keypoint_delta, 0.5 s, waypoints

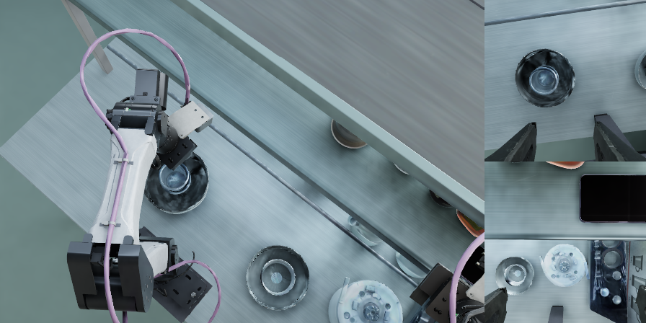R 342 751 17, 28 90 34, 79 -1 -61, 90. L -130 895 320, 19 97 16, 69 -2 -73, 41. Camera 1305, 0 95 31, 100 0 0

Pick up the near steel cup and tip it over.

L449655547470504460495508467
